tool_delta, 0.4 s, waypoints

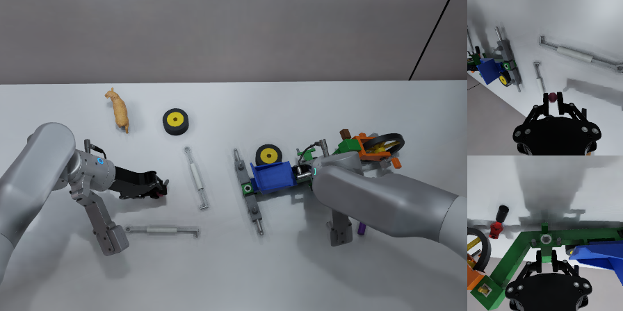R 156 993 469, -6 86 51, -96 9 -27, 16. L -148 980 403, 57 81 12, -81 58 -11, 14. Camera 1052, 0 90 44, 100 0 0

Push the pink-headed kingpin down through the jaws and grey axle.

R500500500500500500484 L501464517511505451486
